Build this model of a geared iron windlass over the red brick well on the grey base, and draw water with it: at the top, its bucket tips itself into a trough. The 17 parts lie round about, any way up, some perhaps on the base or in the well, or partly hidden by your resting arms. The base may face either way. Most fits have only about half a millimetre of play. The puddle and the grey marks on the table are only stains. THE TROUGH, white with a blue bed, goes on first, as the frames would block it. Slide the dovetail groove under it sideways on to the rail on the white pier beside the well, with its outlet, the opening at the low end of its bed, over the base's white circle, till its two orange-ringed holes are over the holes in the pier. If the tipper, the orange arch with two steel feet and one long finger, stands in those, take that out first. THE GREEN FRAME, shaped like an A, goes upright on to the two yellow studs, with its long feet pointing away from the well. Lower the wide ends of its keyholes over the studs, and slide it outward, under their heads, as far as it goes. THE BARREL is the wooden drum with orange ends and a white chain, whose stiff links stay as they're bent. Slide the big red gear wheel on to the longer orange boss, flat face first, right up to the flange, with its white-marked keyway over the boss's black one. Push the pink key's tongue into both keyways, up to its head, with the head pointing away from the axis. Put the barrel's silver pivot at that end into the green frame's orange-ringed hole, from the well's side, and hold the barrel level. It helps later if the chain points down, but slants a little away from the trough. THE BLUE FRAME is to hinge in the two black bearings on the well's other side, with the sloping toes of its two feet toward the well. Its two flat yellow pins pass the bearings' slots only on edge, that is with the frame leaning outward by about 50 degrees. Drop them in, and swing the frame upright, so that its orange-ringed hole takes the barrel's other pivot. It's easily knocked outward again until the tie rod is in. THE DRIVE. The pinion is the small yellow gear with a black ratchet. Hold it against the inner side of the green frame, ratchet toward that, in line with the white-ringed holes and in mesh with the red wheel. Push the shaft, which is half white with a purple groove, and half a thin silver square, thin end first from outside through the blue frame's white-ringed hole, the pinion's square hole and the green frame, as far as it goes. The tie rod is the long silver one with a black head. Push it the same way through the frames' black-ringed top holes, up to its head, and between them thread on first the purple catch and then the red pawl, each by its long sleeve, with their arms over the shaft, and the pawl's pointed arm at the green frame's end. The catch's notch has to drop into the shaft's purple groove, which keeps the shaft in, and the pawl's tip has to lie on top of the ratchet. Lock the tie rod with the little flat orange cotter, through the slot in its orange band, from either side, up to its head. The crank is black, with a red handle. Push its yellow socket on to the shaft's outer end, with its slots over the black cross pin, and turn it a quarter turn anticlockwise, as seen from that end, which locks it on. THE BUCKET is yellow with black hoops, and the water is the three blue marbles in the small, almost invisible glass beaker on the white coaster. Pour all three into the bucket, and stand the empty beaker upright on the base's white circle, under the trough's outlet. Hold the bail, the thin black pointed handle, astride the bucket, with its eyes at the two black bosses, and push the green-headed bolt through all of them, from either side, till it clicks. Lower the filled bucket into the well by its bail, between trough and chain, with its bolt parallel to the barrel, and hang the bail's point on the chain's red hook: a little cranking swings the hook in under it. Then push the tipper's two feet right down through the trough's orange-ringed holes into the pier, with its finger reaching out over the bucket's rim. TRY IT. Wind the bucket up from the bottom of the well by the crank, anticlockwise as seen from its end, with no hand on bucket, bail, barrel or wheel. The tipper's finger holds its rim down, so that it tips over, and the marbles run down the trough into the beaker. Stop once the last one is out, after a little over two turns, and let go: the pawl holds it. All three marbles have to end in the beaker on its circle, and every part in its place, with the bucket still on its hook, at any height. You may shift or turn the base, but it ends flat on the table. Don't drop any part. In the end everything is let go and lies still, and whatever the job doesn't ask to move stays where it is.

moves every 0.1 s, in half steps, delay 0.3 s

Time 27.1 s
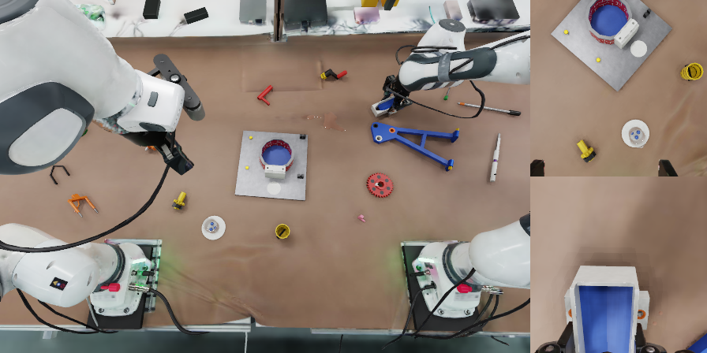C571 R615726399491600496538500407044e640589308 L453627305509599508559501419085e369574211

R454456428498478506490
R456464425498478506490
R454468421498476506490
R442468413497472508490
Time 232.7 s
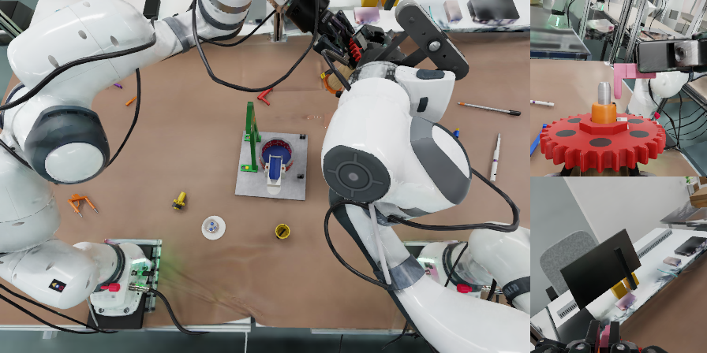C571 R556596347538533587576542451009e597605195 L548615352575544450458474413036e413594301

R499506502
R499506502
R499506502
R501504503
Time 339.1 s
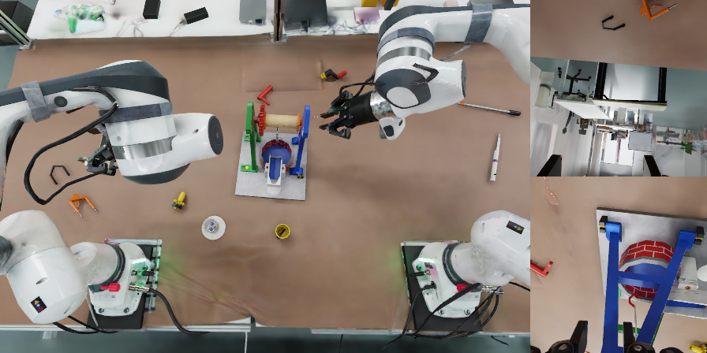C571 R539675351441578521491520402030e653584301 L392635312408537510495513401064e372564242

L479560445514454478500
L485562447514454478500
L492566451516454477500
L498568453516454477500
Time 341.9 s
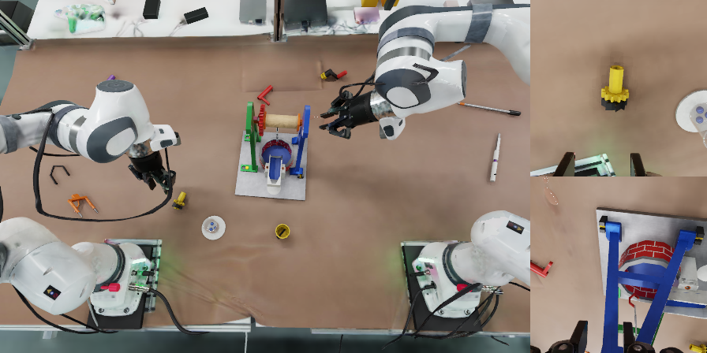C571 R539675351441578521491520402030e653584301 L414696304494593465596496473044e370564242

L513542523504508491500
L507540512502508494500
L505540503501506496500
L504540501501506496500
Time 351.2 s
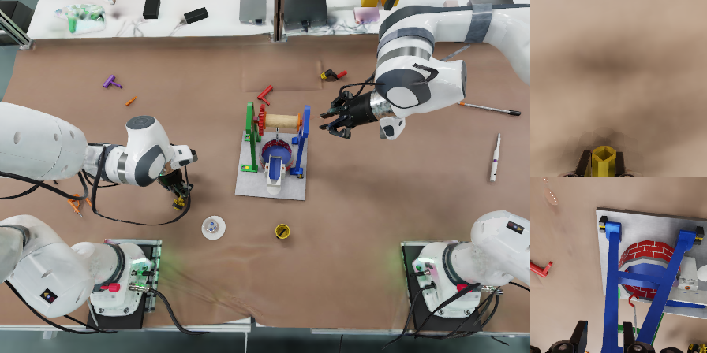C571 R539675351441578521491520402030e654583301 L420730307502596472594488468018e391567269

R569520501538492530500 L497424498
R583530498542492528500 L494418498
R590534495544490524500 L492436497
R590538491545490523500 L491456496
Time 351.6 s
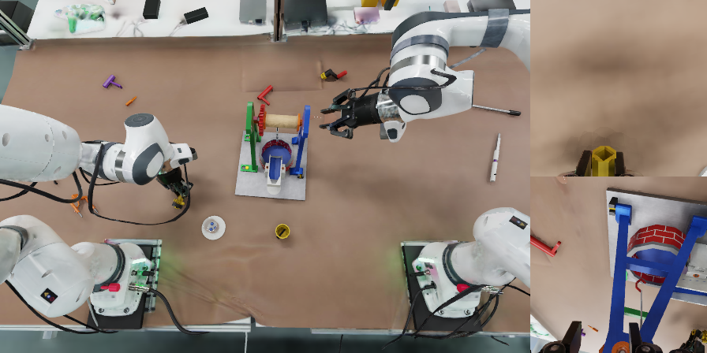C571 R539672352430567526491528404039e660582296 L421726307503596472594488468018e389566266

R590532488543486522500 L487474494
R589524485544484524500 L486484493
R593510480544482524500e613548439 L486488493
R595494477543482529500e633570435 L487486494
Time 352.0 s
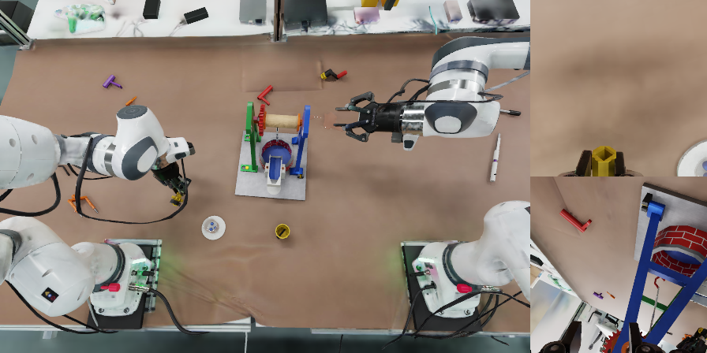C571 R550672354420548535490547412039e672578281 L422719308504596472594487468018e383564260

R600482473542482528500 L488486497
R600474469543482526500 L488486497
R580474467533486522500 L488486497
R577472465528488519500 L489486498
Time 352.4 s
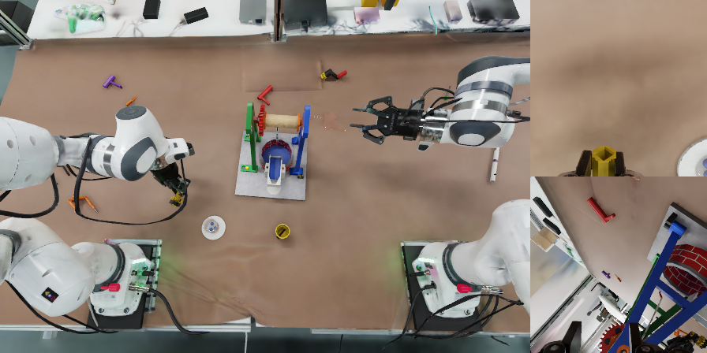C571 R562675355414536535495563423039e682581274 L421719307504596472594487468018e383564260

R576476462527488513500 L489486498
R578480463525488509500 L489486498
R584484460521488504500e483478392 L489486498
R587486460522488500500e469470392 L489486498
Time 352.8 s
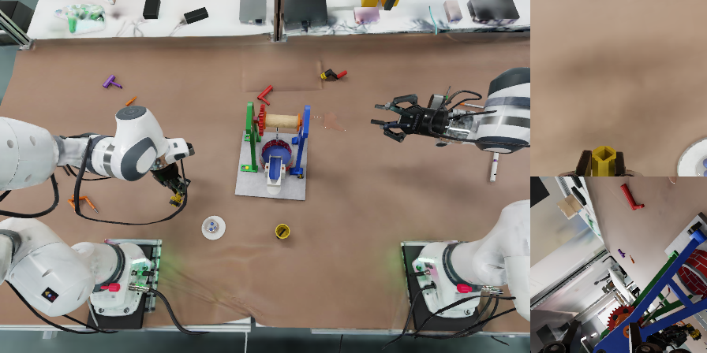C571 R577669354408520533496580440039e698592261 L421719307504596472594487468018e383564259

R589488456519488496500 L492486497
R567502458511492495500 L494486498
R565508457507492490500 L496490499
R564510454507490486500 L497496501
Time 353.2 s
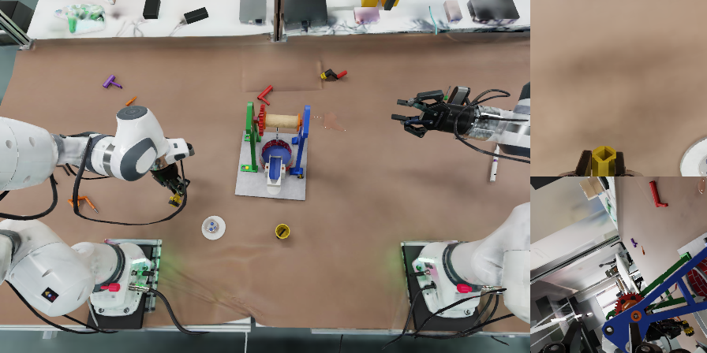C571 R588663354406513530497588453039e700593248 L421719307503596472594488468018e383564259

R573506455508490484500
R562510462503492488500e436456448 L497502498
R568510464501494484500e431454452 L497502498
R572512461501492481500 L497502498
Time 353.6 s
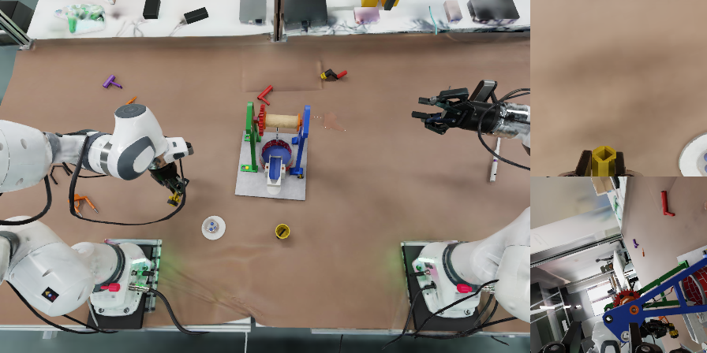C571 R602658352405514529504595468039e697592235 L420717307502596472594488468018e381564257

R579514461501492477500
R565518464498492482500
R566518462494494479500
R569520462494494477500
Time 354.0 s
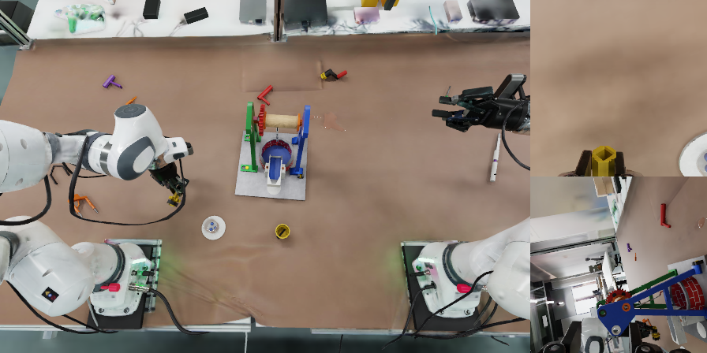C571 R613655350406519529513597478039e692590224 L420717307502596472594488467018e381564257

R577518460495494472500
R559520462492494480500e437460487
R561524459490494479500e436460491
R565530457491494474500
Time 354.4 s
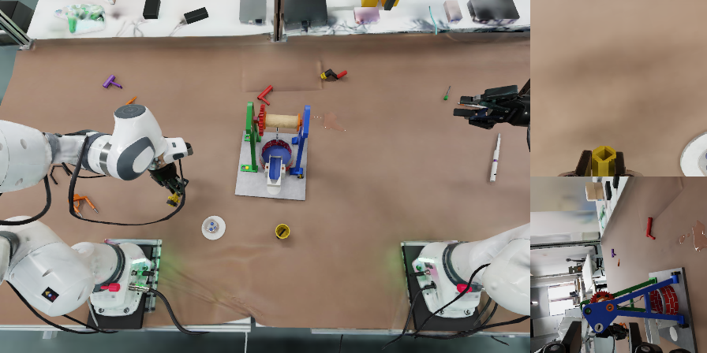C571 R624653348408527529523596485039e687589218 L420717307502596472594489468018e381564257

R572534457488494471500
R579538457488494468500
R583542455485496466500
R573546455482496469500
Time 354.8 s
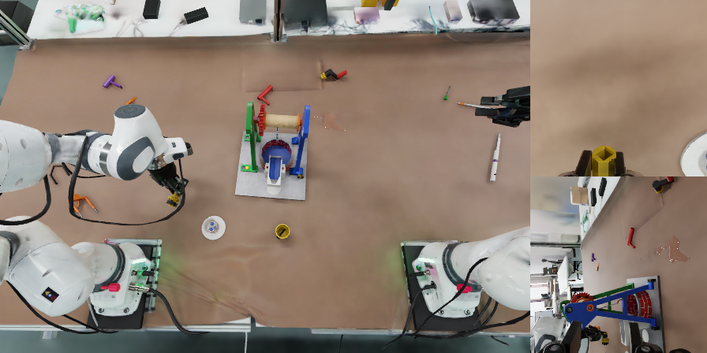C571 R637650346414539531539592491039e680588212 L420717307502596472594489468018e381564257

R573554455479496467500
R574562454476496464500
R564562454475498469500
R566570452472498469500
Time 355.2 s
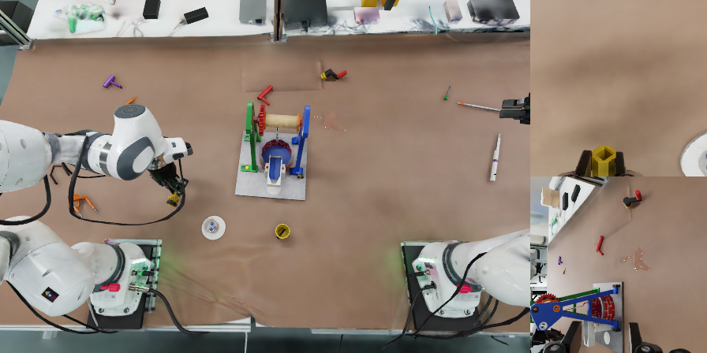C571 R649650344421552533554584494039e675587208 L420717307502596472594489468018e381564257

R568578449469500467500
R558578450468500472500
R559584451467502471500
R562592450465502469500
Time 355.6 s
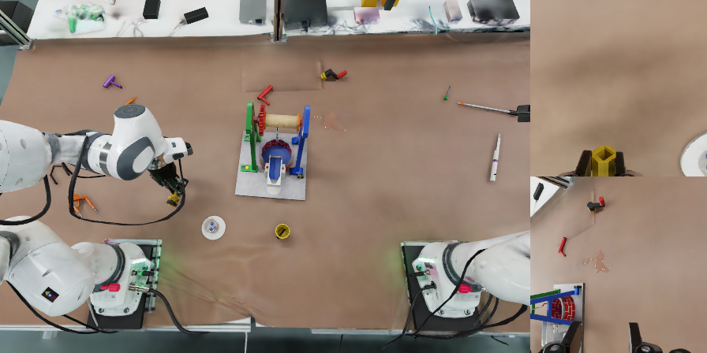C571 R663654341435568533571570493039e669585207 L420717307502596472594488468018e381564257

R557594451466504472500
R557602454466506472500
R558610452464508471500
R554612452465510474500
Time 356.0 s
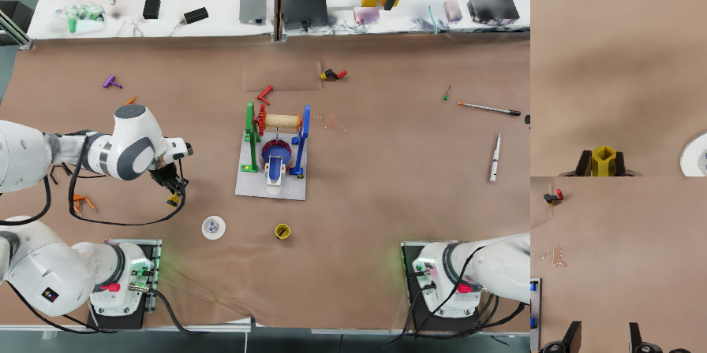C571 R673659338449581529582556490039e665582209 L420717307502596472594488468018e381564257

R549622449462512474500
R547628445462514474500e454446587
R543632442461514476500
R543638440461516476500
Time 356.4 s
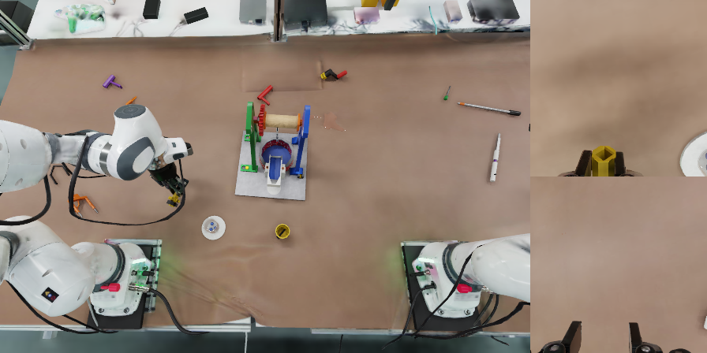C571 R683667336464590525590540484039e661578213 L420717307502596472594488468018e381564257

R542642437460518478500
R542644434460518478500
R528622437464516486500
R525620435465516488500
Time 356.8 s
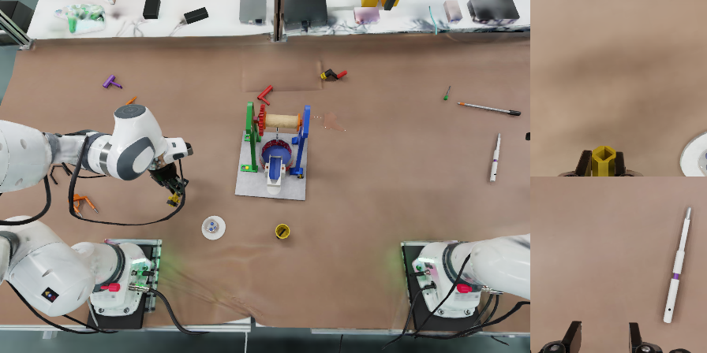C571 R691678335480596518594524476039e657573221 L420717307502596472594488468018e381564257

R525616435466518489500
R524614432468518491500
R521610432468518493500
R514604432472516496500
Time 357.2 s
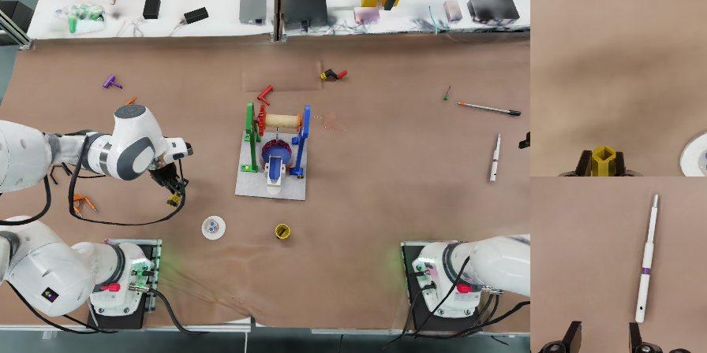C571 R697689334492599511595511470039e655569231 L420717307502596472594488468018e381564257

R507594435474514499500
R503588435476512501500
R498580434477512502500
R497576436479512503500
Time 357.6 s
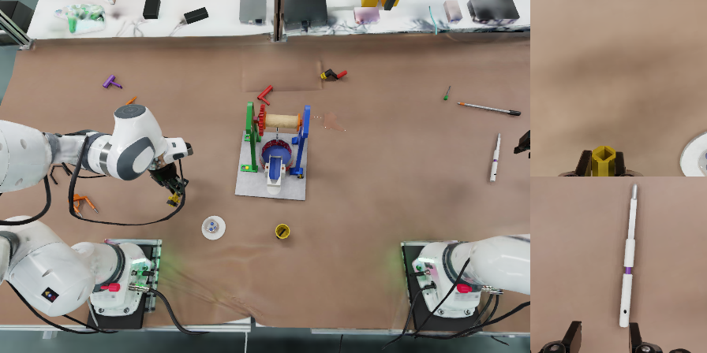C571 R700697333498600507594504466039e654567241 L420717307502596472594488468018e381564257

R495574436479510506500
R495572436479510506500
R495572436479510506500
R492566437481510507500
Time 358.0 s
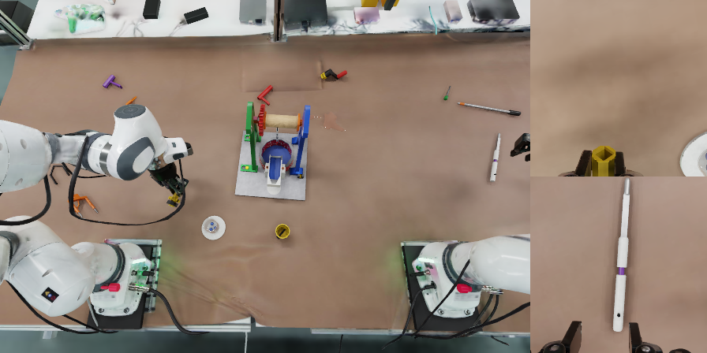C571 R701701332501600505594501465039e654566246 L420717307502596472594488468018e381564257

R492562437481512507500
R491558438483512508500
R489554437483512508500
R488554439482512509500
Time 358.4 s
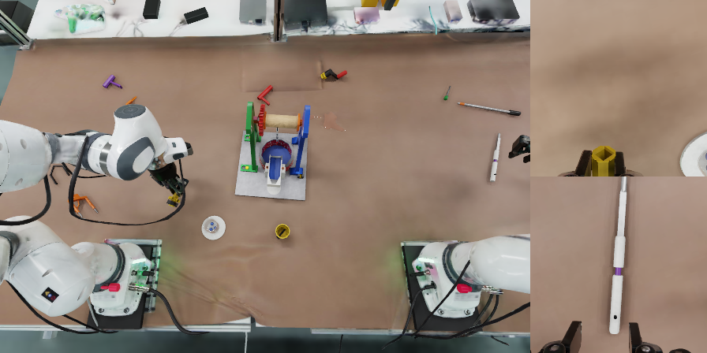C571 R702704332502600504594499465039e654566249 L420717307502596472594488468018e381564257

R489554437482512509500
R489554437482512509500
R489554437482512509500
R489554437482512509500
R489554437482512509500
R492548444483510508500
R495534461487506506500
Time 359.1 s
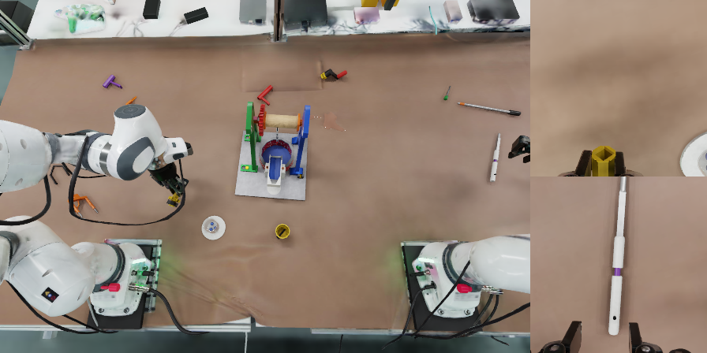C571 R702704332502600503593499464039e654566250 L420717307502596472594488468018e381564257

R498516477492502502500
R499504487
R500500493
R499498494
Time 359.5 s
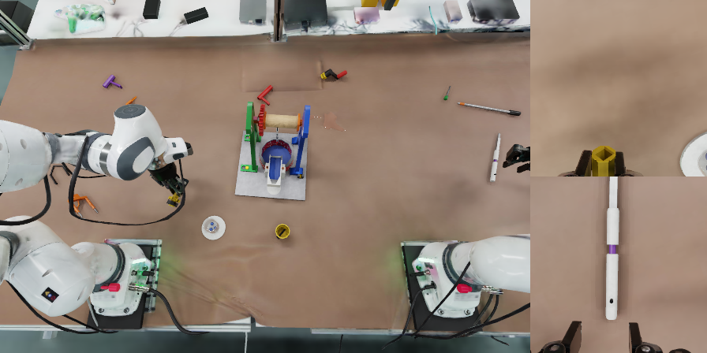C571 R701710326499600497592500461039e654566253 L420717307502596472594488468018e381564257

R499498494
R499498494
R499498494
R499498494
R499498494
R499498494
R499498494
R498498496
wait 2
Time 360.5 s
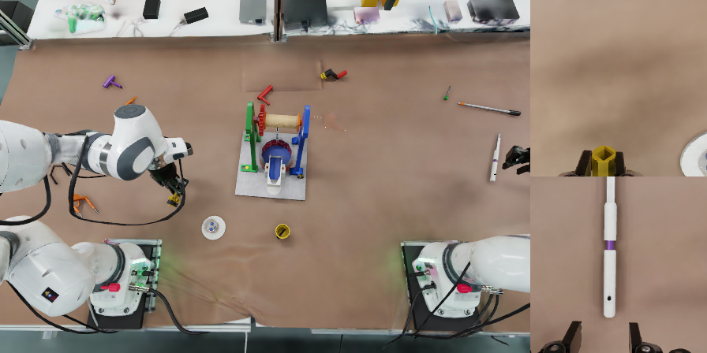C571 R701711325499600496592499460039e654566254 L420717307502596472594488468018e381564257

hold
R500504500
R500510500
R498518499
R498526499
R500534500
R502538504
R504542505
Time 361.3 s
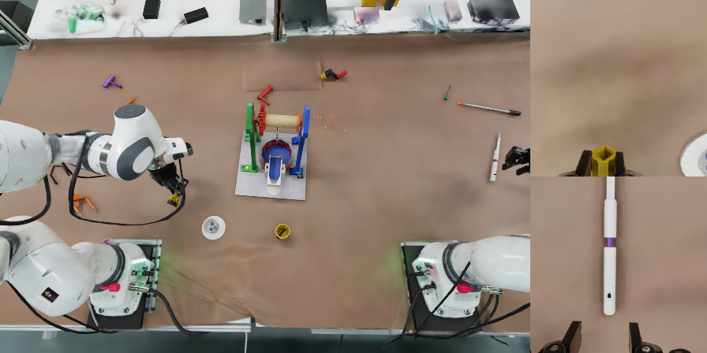C571 R700711324499600495592499460039e654566254 L420717307502596472594488467018e381564257

R506542506
R504542508
R504540508
R504538508
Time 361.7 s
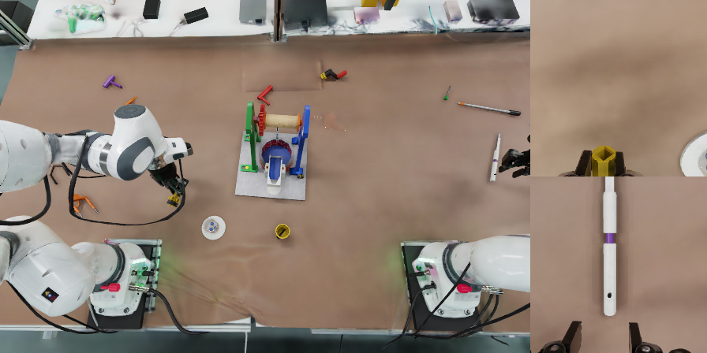C571 R700715323498600495591500459039e653566258 L420717307502596472594488467018e381564257

R506538506
R507538504
R507538504
R507536504
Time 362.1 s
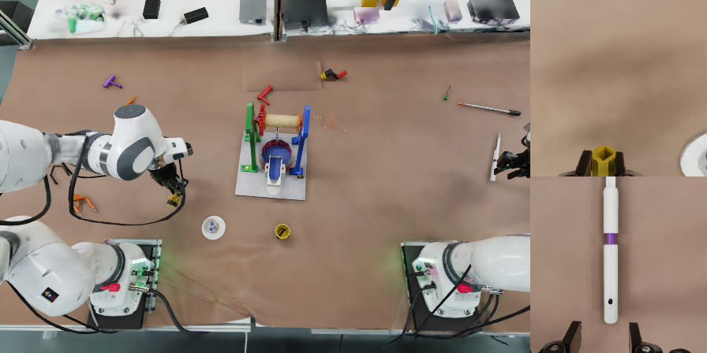C571 R700719323497600495591501459039e653567265 L420717307502596472594488467018e381564257

R507534504
R507530504
R508528506
R508526506
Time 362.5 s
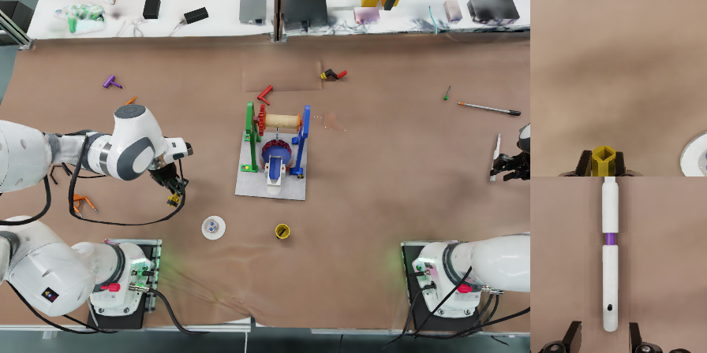C571 R699724323496600495591501459039e652568270 L420717307502596472594488467018e381564257

R511520505
R512520503
R514520504
R514516504
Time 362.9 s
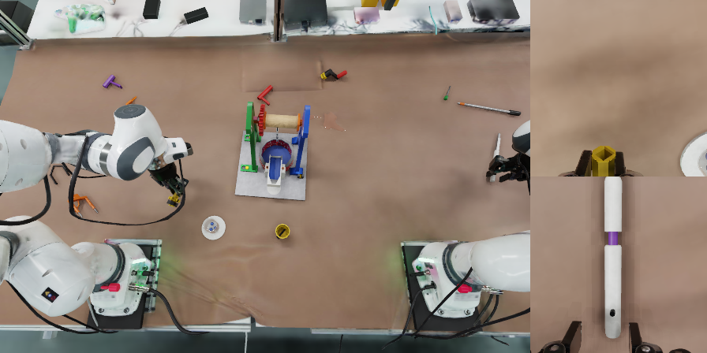C571 R699727323496600495591501459039e651569275 L420717307502596472594488467018e381564257

R517512504
R518508502
R519506503
R518504505
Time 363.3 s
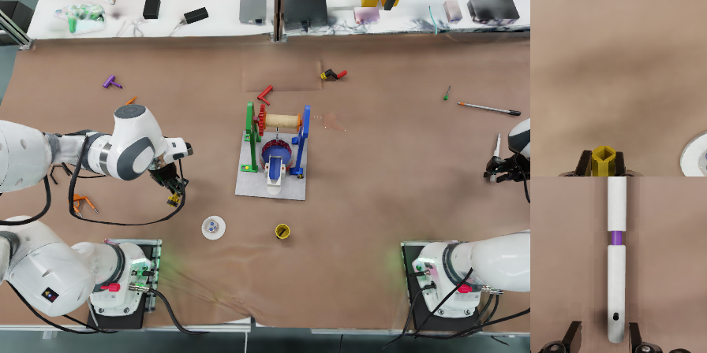C571 R698728323496600495591501459039e651570277 L420717307502596472594488467018e381564257

R518504505
R518504505
R518504505
R518504505
R515506503
R512504501
R507504500
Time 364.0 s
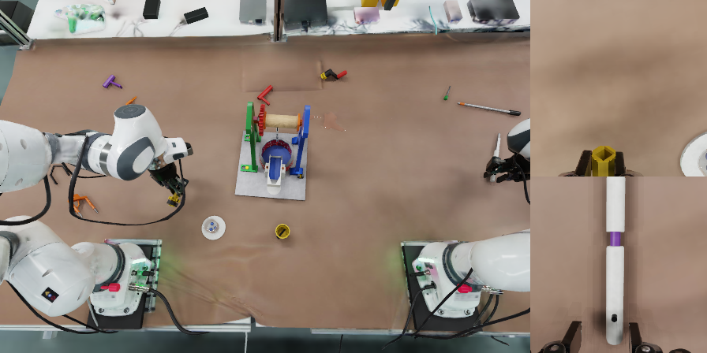C571 R698729323497600495592501460039e651570278 L420717307502596472594488467018e381564257

R506502502
R503500502
R502500504
R502500504
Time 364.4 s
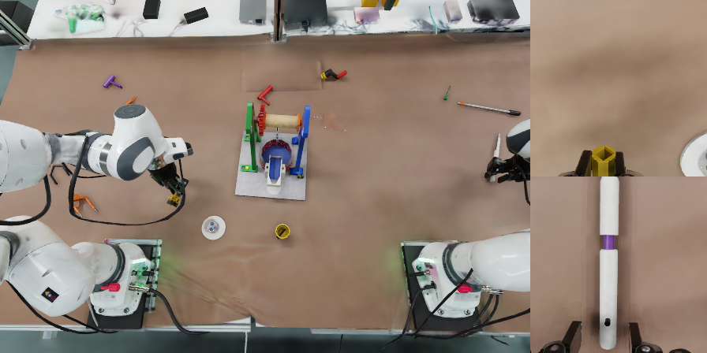C571 R700729323498600496592500460039e651571279 L420717307502596472594488467018e381564257

hold
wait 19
R500498500501500503460
R500498500501500503460
R500498500499500502461
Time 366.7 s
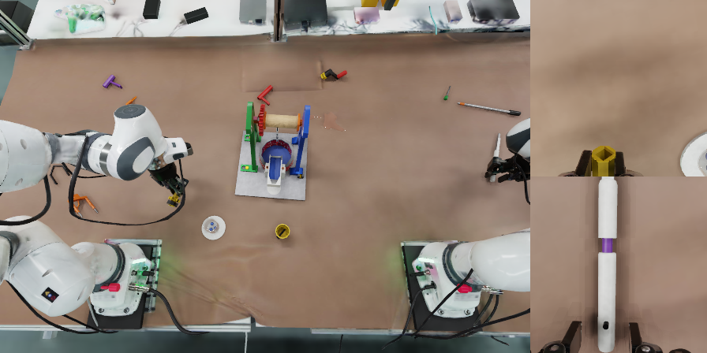C571 R700730324499600496592499460039e651571280 L420717307502596472594488467018e381564257

R498500499499500502477
R499500497499500502486
R499500497499500502486
R499500497499500502486
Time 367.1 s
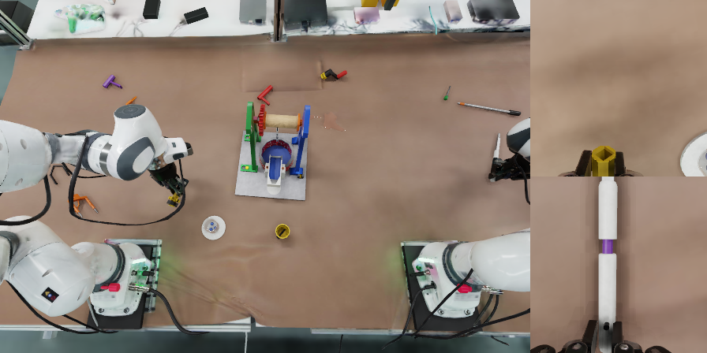C571 R700729324499600496592500461013e651571280 L420717307502596472594488467018e381564257

hold
hold
hold
hold
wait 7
